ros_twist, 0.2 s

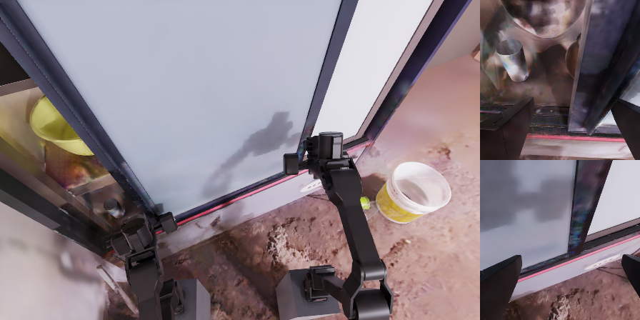R 349 -230 276, 75 1 -66, 0 -100 -1, 86. L 231 313 142, 78 32 -53, 38 -93 0, 67. Camera -98 18 932, 57 -4 -82, -8 -100 -1

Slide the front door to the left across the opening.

right_twist: {linear: {x: 0.000, y: 0.000, z: 0.000}, angular: {x: 0.00, y: 0.00, z: 0.00}}
right_gripper: {position: 0.086}
left_twist: {linear: {x: -0.014, y: 0.030, z: 0.000}, angular: {x: -0.03, y: 0.01, z: 0.08}}
left_gripper: {position: 0.066}
